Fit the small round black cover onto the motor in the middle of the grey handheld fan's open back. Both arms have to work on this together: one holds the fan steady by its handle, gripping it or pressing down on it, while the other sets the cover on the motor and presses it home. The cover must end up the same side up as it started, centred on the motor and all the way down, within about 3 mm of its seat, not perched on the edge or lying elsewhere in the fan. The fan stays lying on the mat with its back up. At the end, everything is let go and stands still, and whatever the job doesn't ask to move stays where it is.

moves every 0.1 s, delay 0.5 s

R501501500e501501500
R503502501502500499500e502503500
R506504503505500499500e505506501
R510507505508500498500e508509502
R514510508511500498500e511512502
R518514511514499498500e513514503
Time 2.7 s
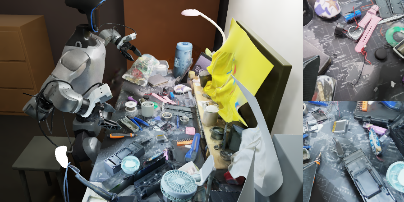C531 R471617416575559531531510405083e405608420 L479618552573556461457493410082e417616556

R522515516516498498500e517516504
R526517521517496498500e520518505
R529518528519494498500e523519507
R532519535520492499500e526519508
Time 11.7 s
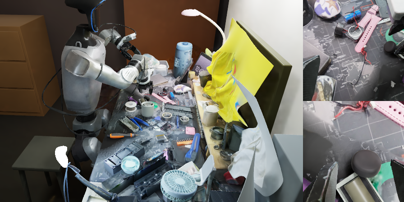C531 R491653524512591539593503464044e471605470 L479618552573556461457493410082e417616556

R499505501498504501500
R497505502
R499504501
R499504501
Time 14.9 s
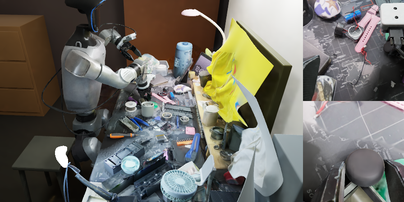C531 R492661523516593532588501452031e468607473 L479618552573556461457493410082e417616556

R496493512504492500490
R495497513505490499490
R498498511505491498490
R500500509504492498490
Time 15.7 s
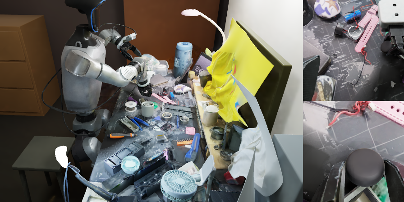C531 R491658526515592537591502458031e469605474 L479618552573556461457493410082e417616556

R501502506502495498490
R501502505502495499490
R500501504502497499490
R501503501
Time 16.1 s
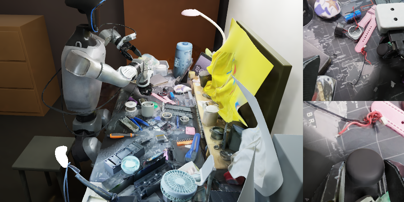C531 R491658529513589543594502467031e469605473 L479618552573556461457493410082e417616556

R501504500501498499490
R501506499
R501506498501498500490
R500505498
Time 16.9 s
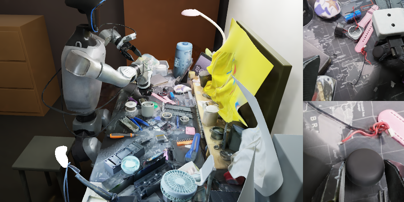C531 R491660531511587548597501475031e469605474 L479618552573556461457493410082e417616556

R499505496499500500514
R499505496498501500513
R499503497498501501510
R500502498
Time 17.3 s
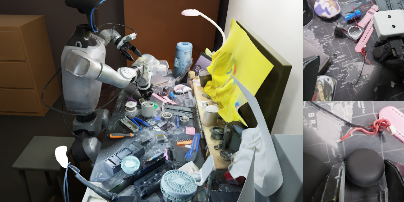C531 R491661531511586549597501476031e469606473 L479618552573556461457493410082e417616556

R500502498
R501502498
R501501498
R501501498
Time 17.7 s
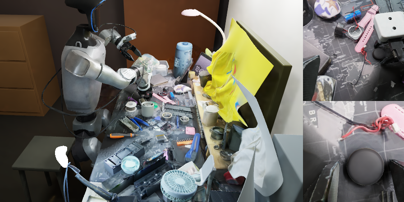C531 R491662531511586549597501476042e469606472 L479618552573556461457493410082e417616556

R500502498
R501502498
R500501498
R500501498
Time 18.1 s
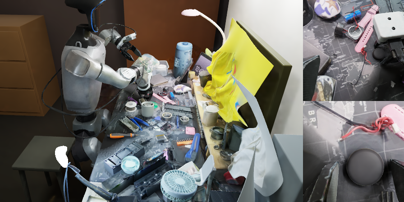C531 R491662531511587549597501476043e469606473 L479618552573556461457493410082e417616556

R500501498
R500501498
R500501498
hold
hold
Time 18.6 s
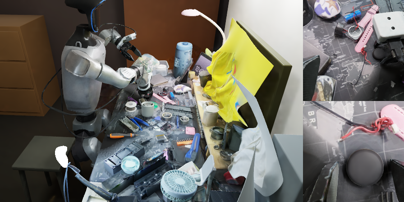C531 R491662531511587548597501476043e469606473 L479618552573556461457493410082e417616556

hold
R500501500500500500492
R500501500500500500492
R500501499500500500484
R498501500500499500487
R497500501500499501492
R497500501500499501493
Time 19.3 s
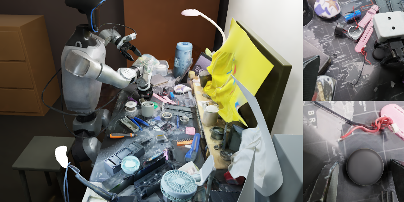C531 R491662531511587548597501476042e469606473 L479618552573556461457493410082e417616556

R497501501500499501493
R497500501500499501493
R497485501
R497470501
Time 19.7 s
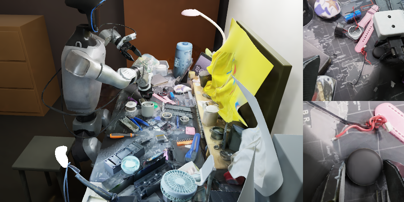C531 R492662531512587548597500475031e469606472 L479618552573556461457493410082e417616556

R498460497
R499455496504499499490
R498456492504499499490
R499456491503499499490
R498467498504498499490
R500480502504499499490
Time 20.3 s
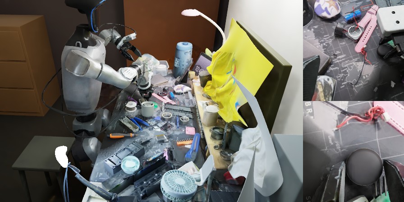C531 R492658528511589545597501475031e471605471 L479618552573556461457493410082e417616556

R501489506503499498490
R502492507503499499490
R502493506503500498490
R502493507504500498490
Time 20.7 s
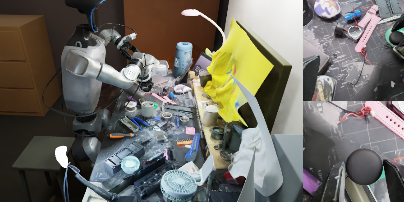C531 R491647523510589545597502475031e474603466 L479618552573556461457493410082e417616556

R502494506503500499490
R500496504
R501498502
hold
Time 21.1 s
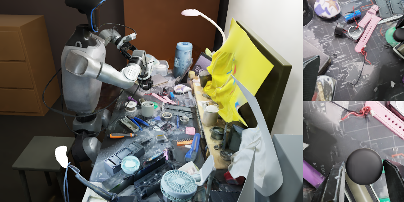C531 R491645522510589545597502475031e475602465 L479618552573556461457493410082e417616556

hold
hold
hold
R500499500500500500506
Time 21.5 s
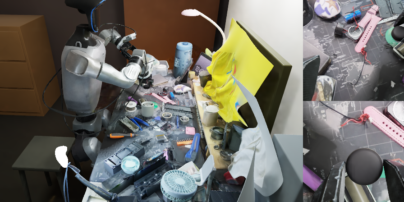C531 R492643524511587547597501475031e475602465 L479618552573556461457493410082e417616556

hold
hold
hold
hold
hold
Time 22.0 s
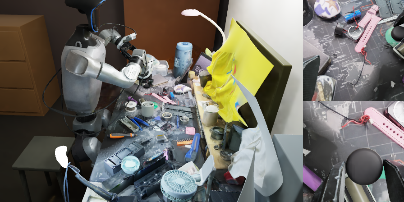C531 R492643524511587548597501475031e475601465 L479618552573556461457493410082e417616556

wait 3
R502500497500499499500e501499497
R506498491499498498500e504496490
R510496481498496496500e508492481
R512496471497495495500e510487471
R509496462496493496500e510483463
R503496456495491498500e508478459
R496497451493491501500e504475458
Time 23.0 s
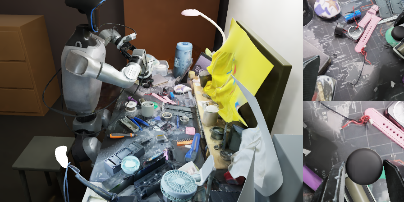C531 R492642524511587548597501476031e476601464 L479618552573556461457493410082e417616556

R490499449493493504500e500474459
R485500452493494506500e496476463
R483500457494496507500e493478468
R484500466495498507500e493483475
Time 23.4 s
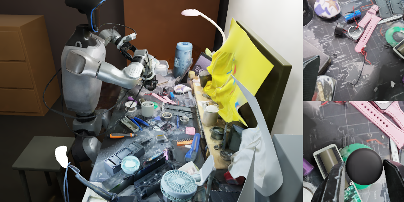C531 R497641514514588546598495479031e479597456 L479618552573556461457493410082e417616556

R488500477497499505500e494489484
R494501489499500503500e497495492
R499500496
R502500499
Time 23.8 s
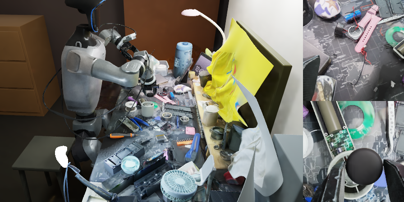C531 R496639494508592538599496488031e479587440 L479618552573556461457493410082e417616556

R503500499
R504500499
R504500499
R503500499
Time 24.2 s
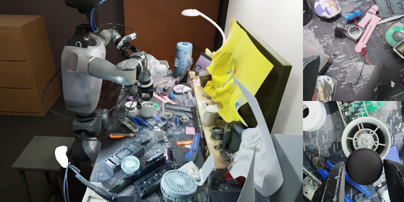C531 R492639487503594534600501491031e478583434 L479618552573556461457493410082e417616556

R502500499
hold
hold
L501501499e501500500
L504503497500503500500e502500501
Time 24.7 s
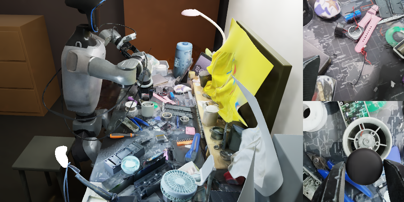C531 R492639487502594535600501491031e478583434 L479618552573556461457493410082e417616556

L508506493501508500500e505500502
L512510488501512500500e508500503
L515513483502516500500e511500504
L517517480503518501500e512500504
L517520476503521500500e514500505
L517523473503522500500e515500504
L515526470503523500500e515500504
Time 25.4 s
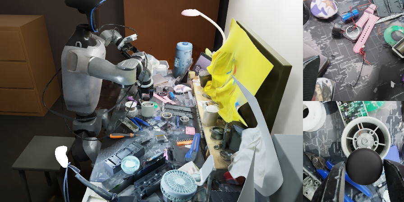C531 R492639487503594535600501490031e478583434 L480620551571556458453493412082e418616557

L512528467504524499500e516499504
L508530466503524499500e515499503
L504531466503524499500e515499503
L500530467502523499500e515499503
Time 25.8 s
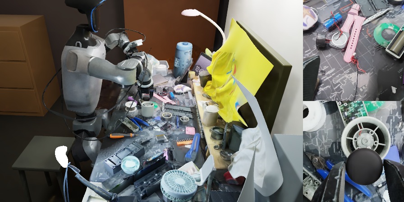C531 R492639487503594535600501490031e478583434 L486625544560558444435494424082e422616558

L496529469502521499500e513498502
L493526473501519499500e512498502
L491522477501517499500e510498502
L491518481501514499500e509499501
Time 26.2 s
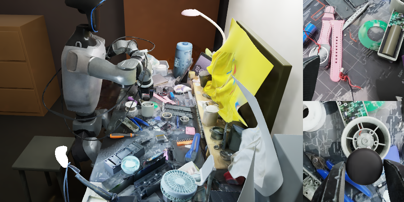C531 R492639487503594535600501490031e478583434 L490635534543560432417496444082e427616560

L493513486501511499500e507499501
L496507491500507499500e505499501
L499502495500504499500e504499501
L502499497
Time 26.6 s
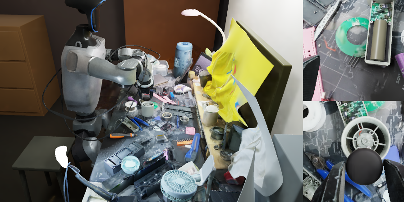C531 R492639487503594535600501490031e478583434 L489646525525561425406497466082e431616561

L503497498
L503496499
L503496499
L503496499
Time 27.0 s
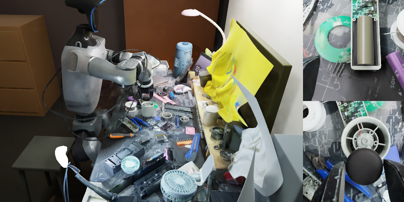C531 R492639487503594535600501490031e478583434 L486651521516562423403496476082e433615561

L503496499
L502497499
L502498500
hold
hold
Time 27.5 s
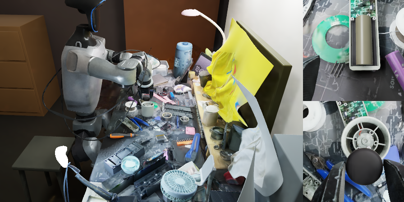C531 R492639487503594535600501490031e478583434 L486651520515562423403496477082e433615561

hold
hold
R501501503 L499505500500499500492
R502502505 L499510499500499500492
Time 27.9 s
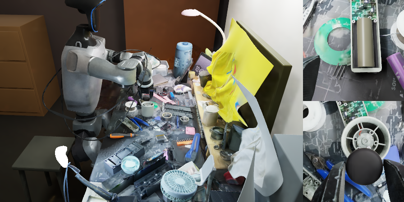C531 R492639487503594535600501490031e478583434 L486650520516562423403497478082e433615561

R502503507 L498513499500500500484
R502503505 L497512499501500501484
R502503504 L497511499500500500484
R502503503 L497511498500500500484
R502504503 L497512498500500501487
R502504503 L496512498501500501493
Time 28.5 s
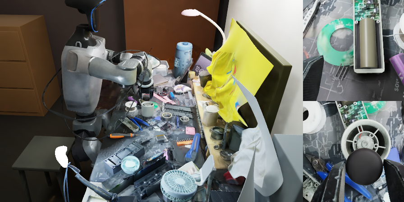C531 R492639488502594535600501490031e478584435 L487651520517562423403498477073e433616561

R501504502 L496511498
R501504502 L497510497
R501503501 L497510497
R501503502 L497509497
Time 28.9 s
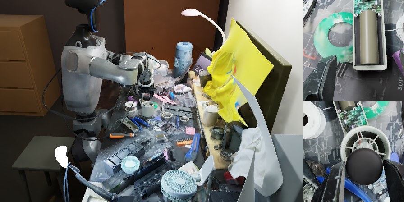C531 R492640489502594535599502490031e479584437 L487654520518562423403499476050e433617560

R501503501 L498507497
R501503502 L498507497
R501503501 L499507496
R501503501 L498507496
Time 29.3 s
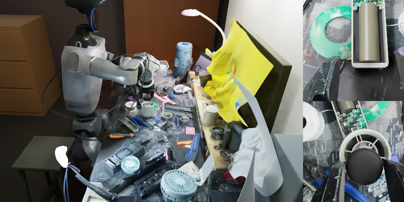C531 R493641490502594535599502490031e479585437 L486657520518562424403499476046e433618559

R501502501 L498505497
R501503501 L498505497
R501504501 L498505498
R500505502 L498506498
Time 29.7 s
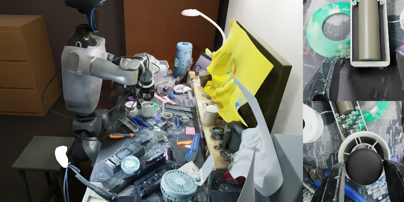C531 R493641491502594535599502490031e479585438 L486659520518562424403499476046e433619558

R500505501 L497505498
R500505500 L498504497
R501505500 L498503497
R501505500 L497504497
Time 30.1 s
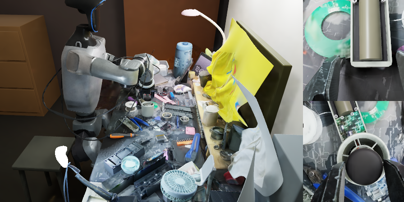C531 R493642491502594535599501490031e479586439 L486660520518562424403499476046e433619558

R501504501 L497503497
R500502500 L498503497499501501492
L498502498500501501492
L498502499500501501484
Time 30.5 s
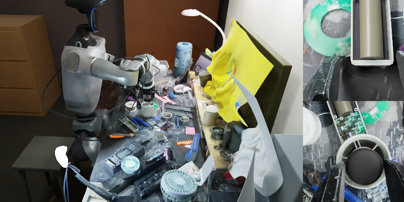C531 R493643491502594535599502489031e479586439 L486661520518562424403499476046e433619558

L499501499500500500484
L499500500500500500487
L499500500500500500492
L499500500500500500492
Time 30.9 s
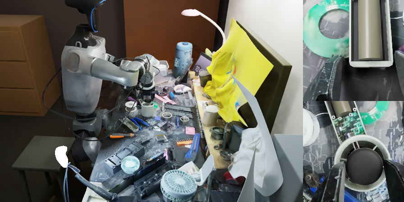C531 R494644492503594535599501489031e479587439 L486662519518562424403498476041e433620557

L500500500500500500492
hold
hold
hold
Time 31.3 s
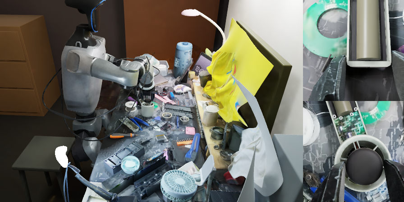C531 R494644492502594535599501490031e479587439 L486662519517562424403498476036e433620557

R500503500
R500505499
R500506499
R500505499
R501505499
R501505499
R500506498
R500506498
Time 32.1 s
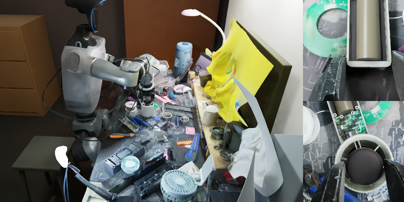C531 R493645491502594534600501490031e479588439 L486662519518562424403498476036e433620557

R500506497
R500506497
R500506497
R500506497
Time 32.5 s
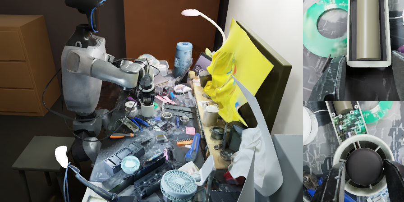C531 R493647491503594535600501490031e479588439 L486662519518562424403498476036e433620557

R499507496
R499507497
R499507496
R499507496
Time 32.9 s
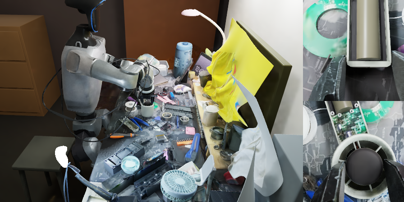C531 R493648491503594535600501491031e479589439 L486662519517562424403498477036e433620557

R499507497
R499507497
R499507497
R499507497
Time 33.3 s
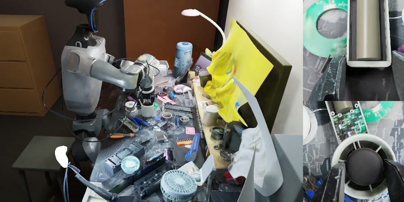C531 R493648491502593536600501491031e479589439 L486662519517562424403498477036e433620557

R499507497
R499504498499501501514 L500500500500500500514
R500501500499501501506 L500500500500500500508
R500493501 L500497500500500500505
R500487501 L500494501
R501488501 L500494501
R500478501 L499482505
R500469500 L498470509
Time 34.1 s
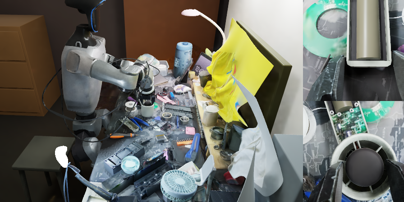C531 R493649491503593536600501491035e479589439 L486662519517562424403498476042e433620557

R498456494 L497456515
R496452488 L498449517
R496467490 L499463512
R496485497 L501479504
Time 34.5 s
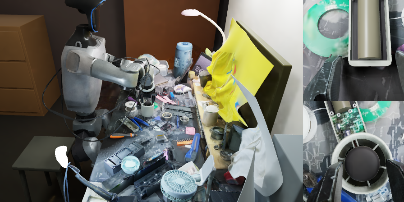C531 R494646491503594534600501490036e479587439 L486661519517563424403498476044e433619558

R496497502 L501493500
R499497502 L500497500
R500497502 L500498501
R500498501 L500498501
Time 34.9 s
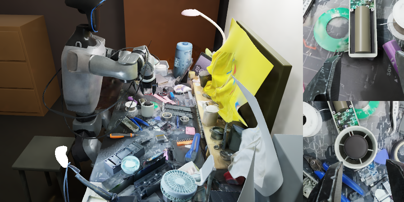C531 R495632488504594534599499489036e479580436 L484648525517563425403498477044e431613562

R500498501
hold
hold
hold
